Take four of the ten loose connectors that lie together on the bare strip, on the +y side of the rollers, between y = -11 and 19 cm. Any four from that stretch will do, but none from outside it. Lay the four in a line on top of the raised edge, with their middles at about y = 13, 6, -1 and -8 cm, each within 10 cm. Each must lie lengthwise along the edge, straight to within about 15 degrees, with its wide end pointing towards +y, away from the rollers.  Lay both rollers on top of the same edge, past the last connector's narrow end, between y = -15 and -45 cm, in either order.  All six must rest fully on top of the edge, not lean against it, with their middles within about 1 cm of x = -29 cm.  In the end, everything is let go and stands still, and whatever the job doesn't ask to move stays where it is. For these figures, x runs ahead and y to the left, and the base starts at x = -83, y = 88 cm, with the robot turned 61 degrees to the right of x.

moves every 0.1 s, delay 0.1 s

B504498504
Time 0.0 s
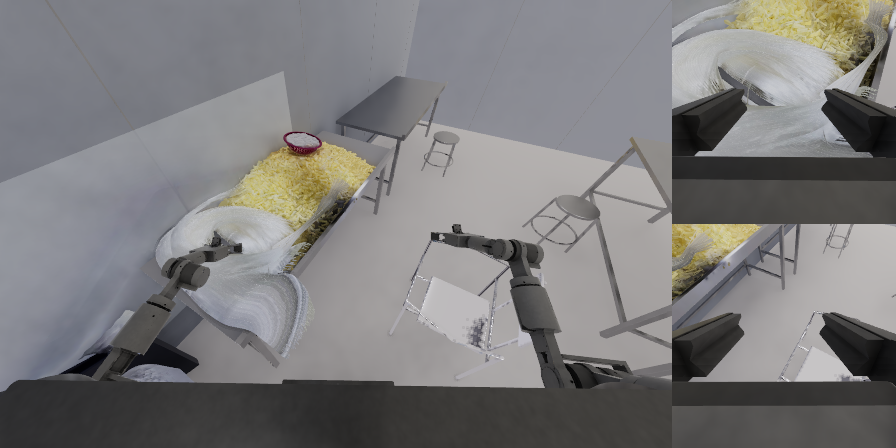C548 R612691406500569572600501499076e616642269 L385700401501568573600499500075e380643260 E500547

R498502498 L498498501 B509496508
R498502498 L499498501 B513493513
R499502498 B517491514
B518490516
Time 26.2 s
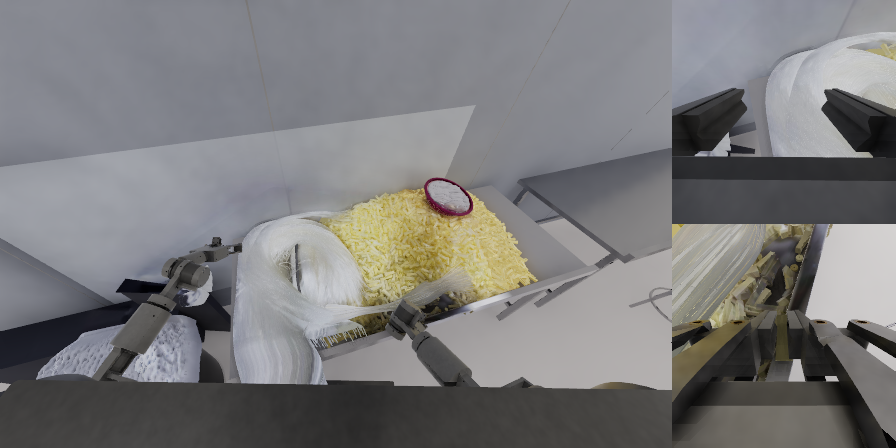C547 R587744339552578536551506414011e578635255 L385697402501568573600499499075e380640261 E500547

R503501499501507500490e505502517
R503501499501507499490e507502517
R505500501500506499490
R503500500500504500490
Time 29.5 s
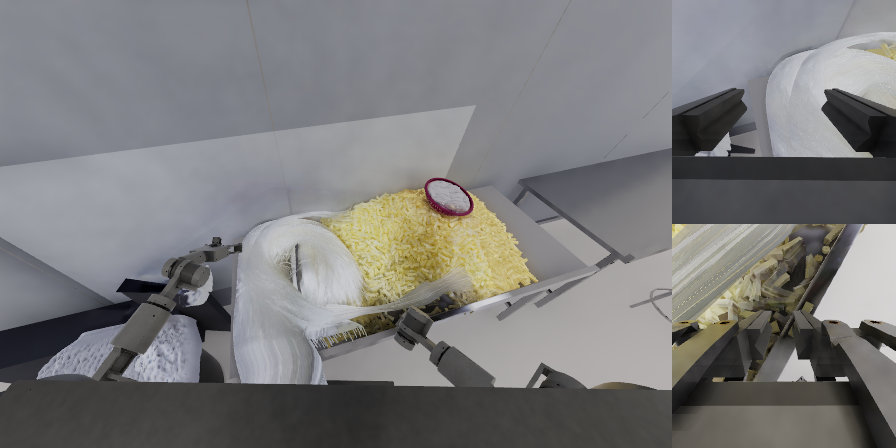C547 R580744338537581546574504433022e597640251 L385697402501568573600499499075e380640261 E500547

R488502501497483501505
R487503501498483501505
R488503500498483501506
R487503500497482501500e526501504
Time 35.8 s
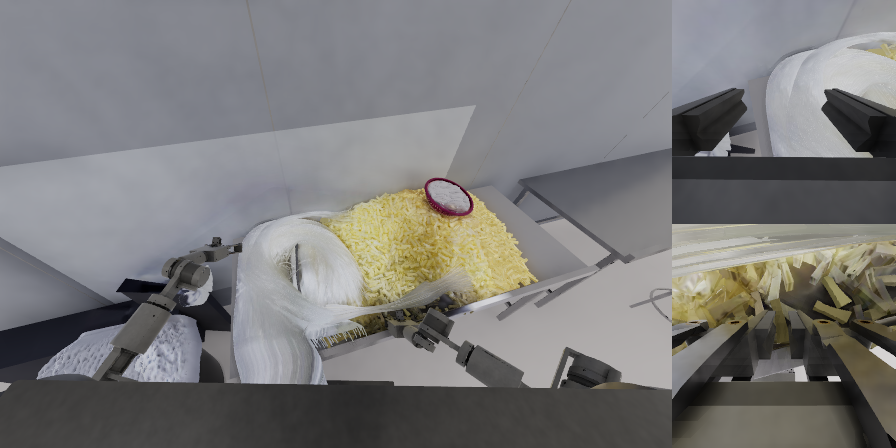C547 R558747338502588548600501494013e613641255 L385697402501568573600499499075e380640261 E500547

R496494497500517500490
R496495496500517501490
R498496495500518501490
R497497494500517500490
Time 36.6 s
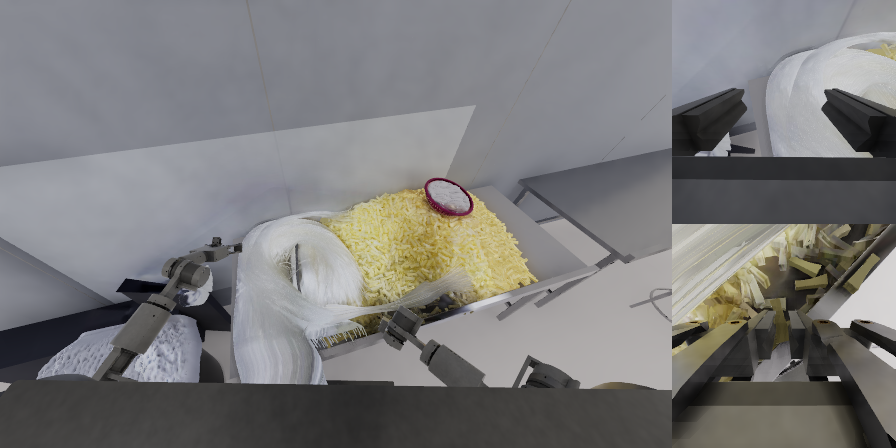C547 R557745334525588541582503443013e590639255 L385697402501568573600499499075e380640261 E500547

R497498495500518501490e482495517
R497498495500517500490e484495520
R497498496500517500490
R497498495500517501490
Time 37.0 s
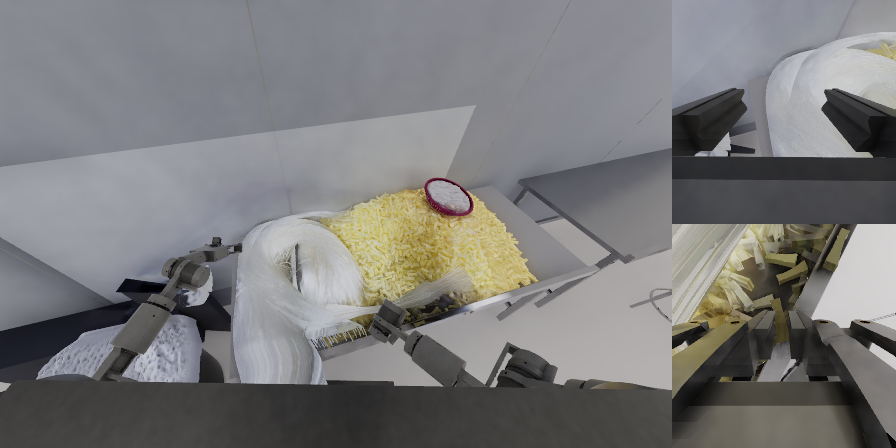C547 R556745331534588533563504423013e582637261 L385697402501568573600499499075e380640261 E500547

R496498495500517501490
R497499495500517500490
R497499496501516500490e487492522
R499499497500509500490e496496517
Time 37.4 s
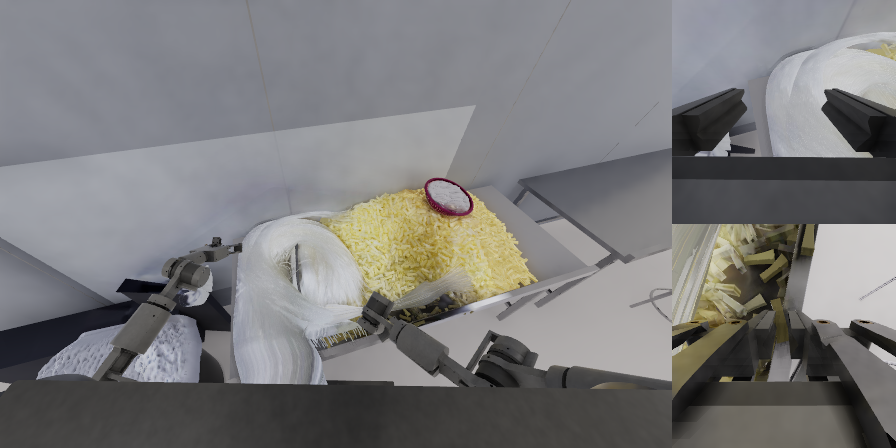C547 R555744329541588523540505409013e574633268 L385697402501568573600499499075e380640261 E500547

R499499499500508500490
R499500497500512500490
R498499498500511500490
R497500498501510501490
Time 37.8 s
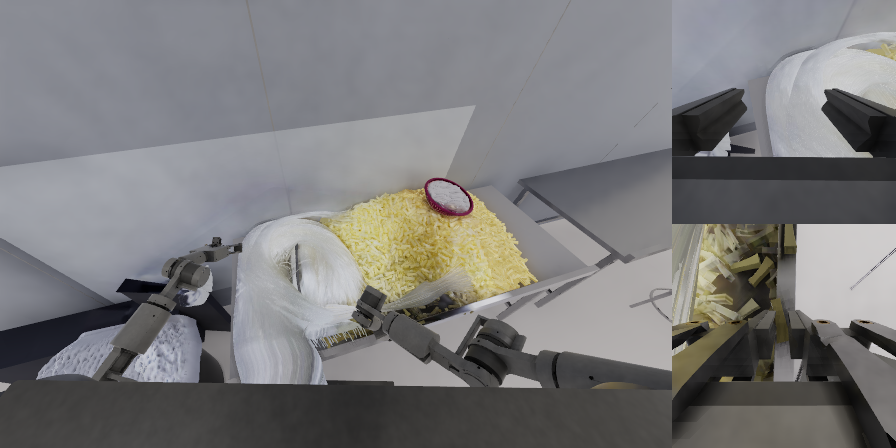C547 R555744328544588517527505404013e570630274 L385697402501568573600499499075e380640261 E500547

R498501497501510501490
R499501497500510500490
R498501498500508500490e493492517
R498501500500506500490
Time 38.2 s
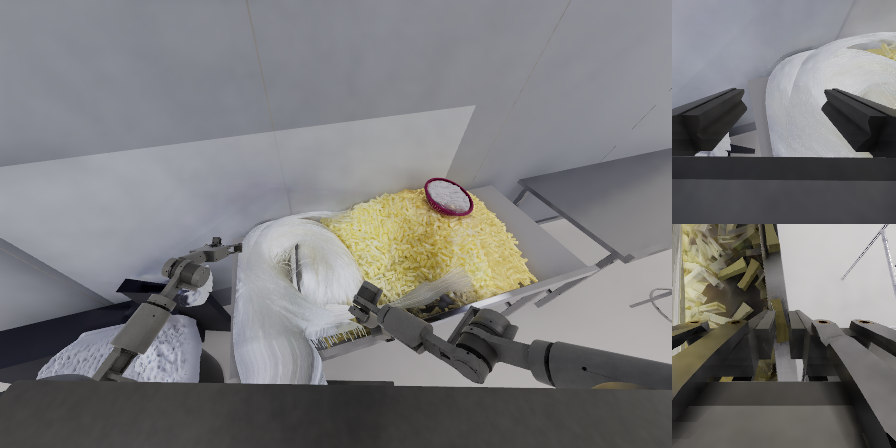C547 R554745327545588511512506401002e566627279 L385697402501568573600499499075e380640261 E500547

R500502500500505500505
R499502499500506500508
R499503499500506500508
R500500500500500500505
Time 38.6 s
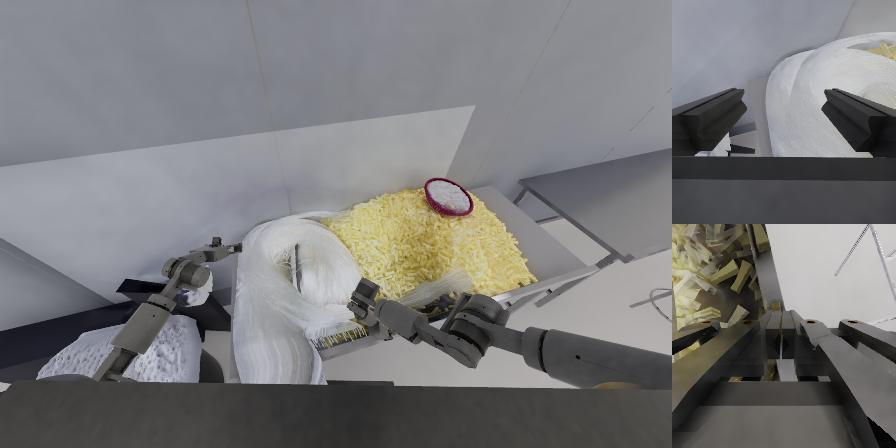C547 R555746326547588507504506400004e564624284 L385697402501568574600499499075e380640261 E500547

R500500500500500500500
R501502498
hold
hold
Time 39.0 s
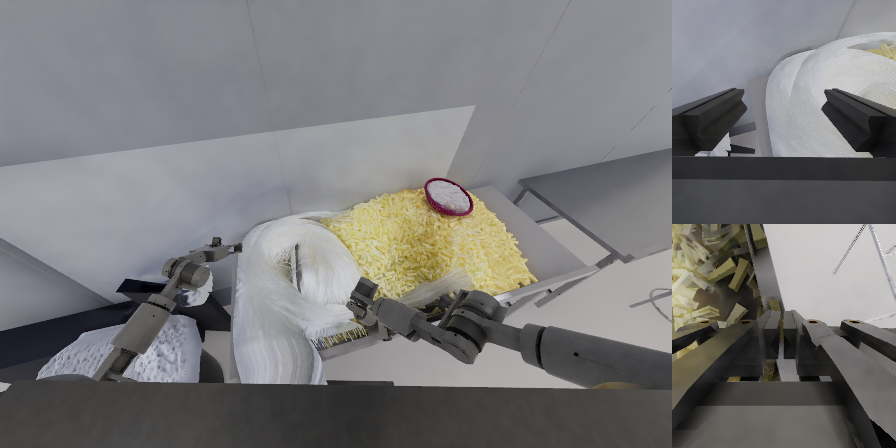C547 R554746326547588507504506400004e563623285 L385697402501568574600499499075e380640261 E500547

hold
hold
R500495500500500500512
R500491500500500500512
R501493500500492500509
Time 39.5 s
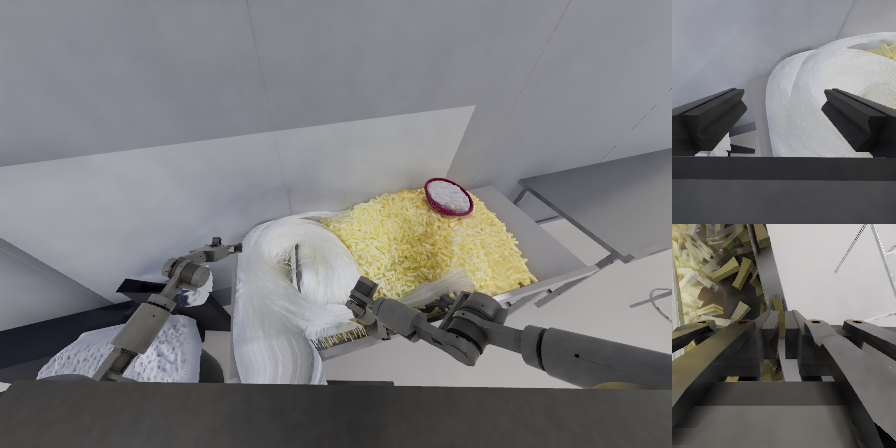C547 R553744327546588507504506400009e564624283 L385697402501568574600499499075e380640261 E500547

R503496500500484499500
R505498498500482499500
R504498500500481499500
R505500500500482499500
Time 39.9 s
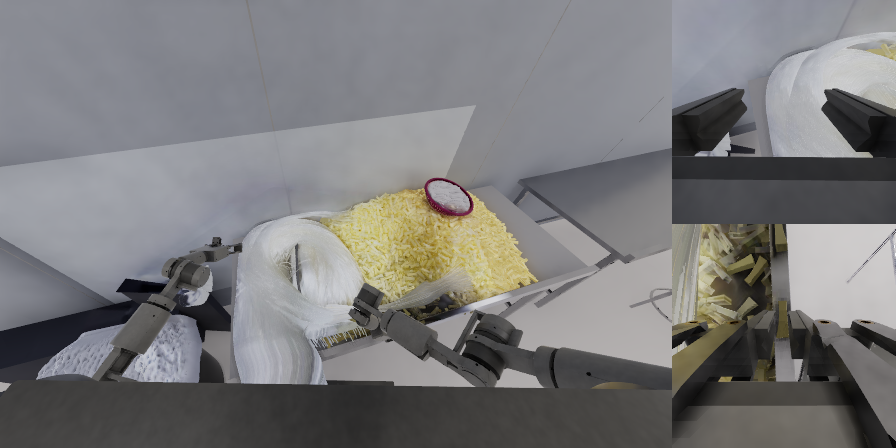C547 R554742327543588519530506405014e573632273 L385697402501568574600499499075e380640261 E500547

R505500501500482499500e530514488
R505500501500482499500e533513492
R505501501500482499500
R504500503501481500500
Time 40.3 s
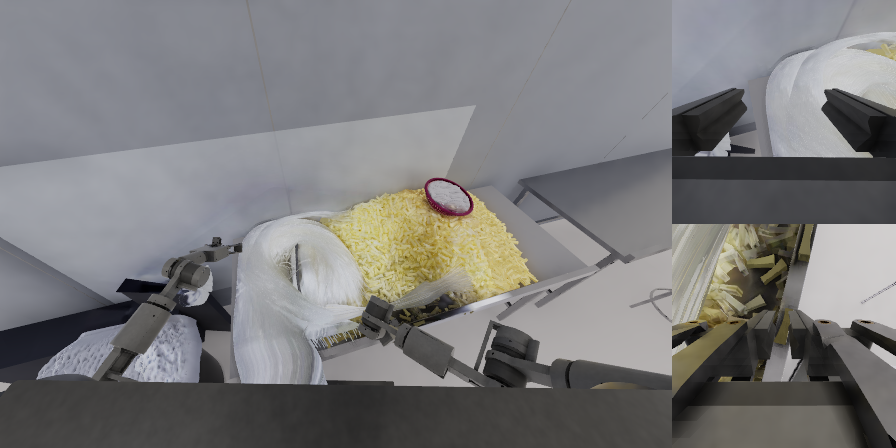C547 R556742328539587530552506415014e583637268 L385697402501568574600499499075e380640261 E500547

R505501501501482500500
R504501501501482499500
R505501502500482499500
R505501502500482500500e534504500
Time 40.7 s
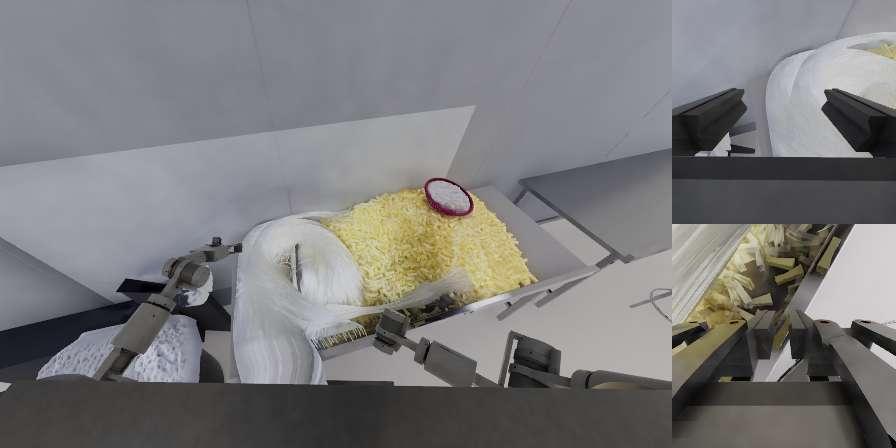C547 R557742329528587541577506436014e598641263 L385697402501568574600499499075e380640261 E500547

R505501502501482499500
R505501502501481499500
R504500503500482499500
R505501502500482499506
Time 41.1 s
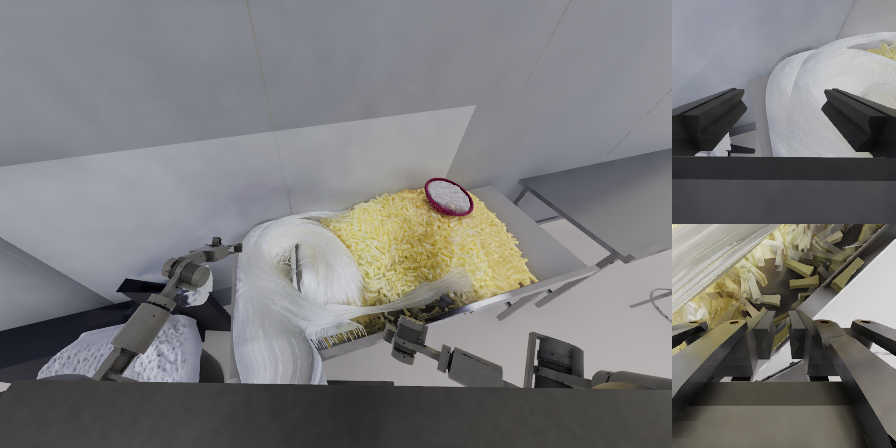C547 R559742330516586548592505460014e612641263 L385697402501568574600499499075e380640261 E500547

R504501502501482500506
R505501502501481500507
R505501502501481500500
R505501502501482500505
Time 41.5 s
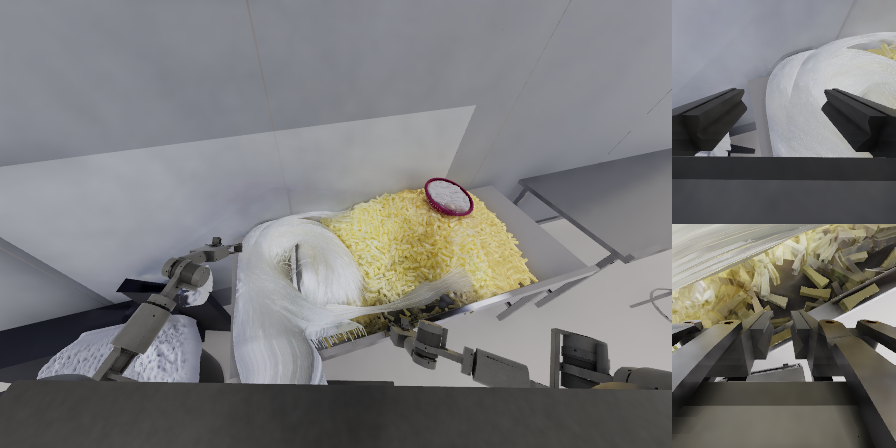C547 R560742331503585552599506484019e625640264 L385697402501568574600499499075e380640261 E500547

R505500502501482499500
R505500502501482499505e528492502
R505500502501481500500e529491501
R504501500500482501505
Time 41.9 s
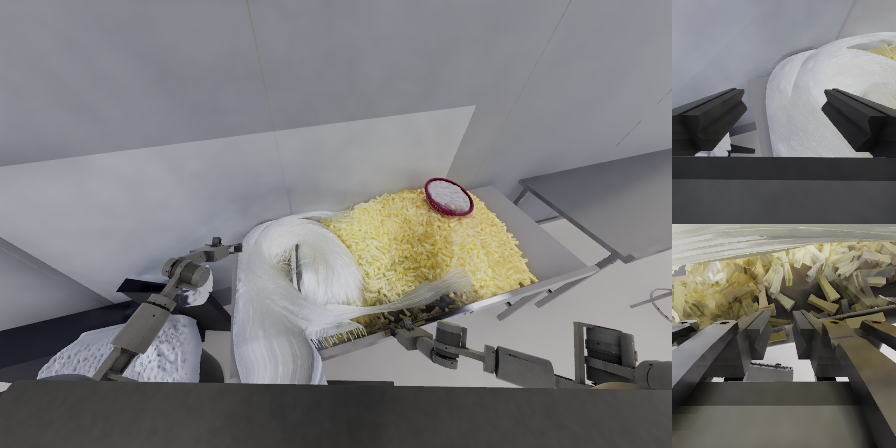C547 R562742331487585552598505517024e639636268 L385697402501568574600499499075e380640261 E500547

R505501500501482500500
R505500502501481500505
R505501502501482500500e523488506
R505501503502482501500e521489503
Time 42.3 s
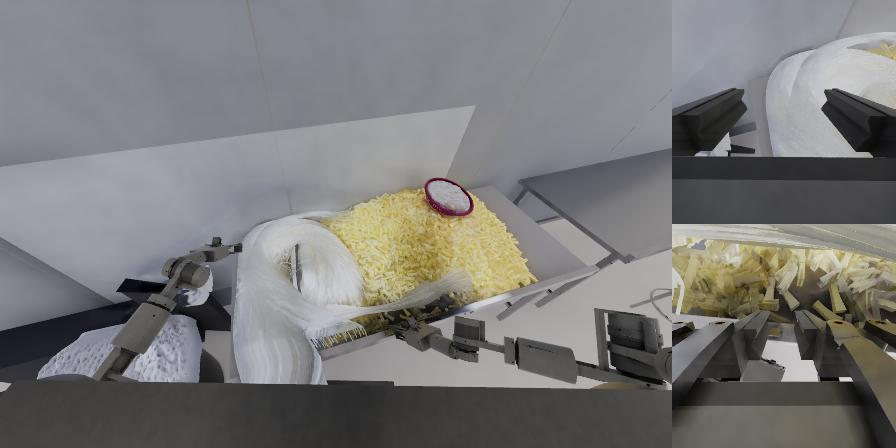C547 R563742332473584547589504545027e651630274 L385697402501568574600499499075e380640261 E500547

R505501501501483502500
R505502502502482501500
R504502506503482501500e514486520
R501503508504483503500e509489517
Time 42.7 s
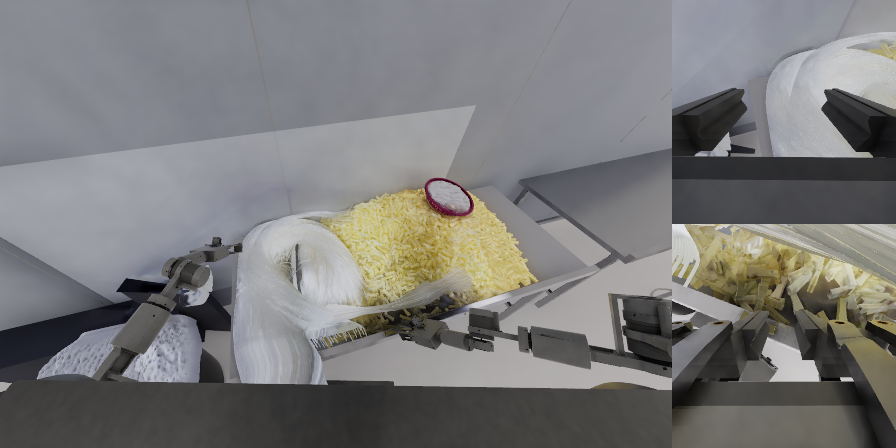C547 R565743332459582540573503568027e657624280 L385697402501568574600499499075e380640261 E500547

R501505510505484505500
R499505512505490505500
R497505512504497505500
R497505509504499504500
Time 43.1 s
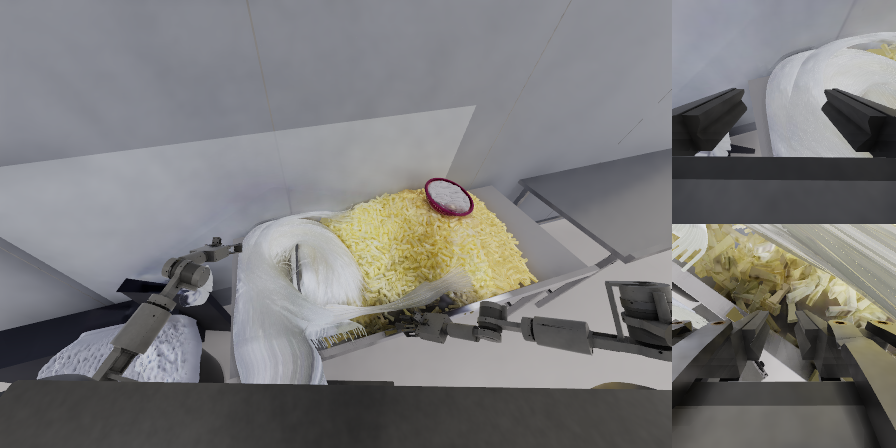C547 R565745338448576540562501579028e658622284 L385697402501568574600499499075e380640261 E500547

R495504507503498504500
R497504507503498504500
R497503504502497502500
R497503504502497501500
